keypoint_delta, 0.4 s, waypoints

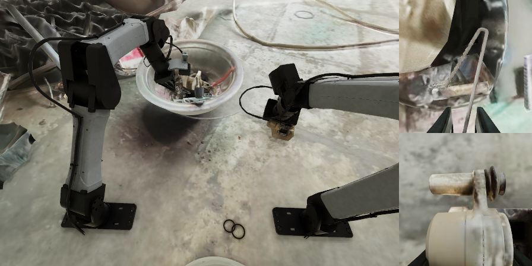R 271 493 405, 19 88 44, 93 -1 -37, 47. L -114 467 553, 29 96 6, 6 4 -100, 20. Camera 550, -1 82 57, 100 2 0

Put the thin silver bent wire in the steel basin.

R500511505485501505513501494 L503508500503500491500498516
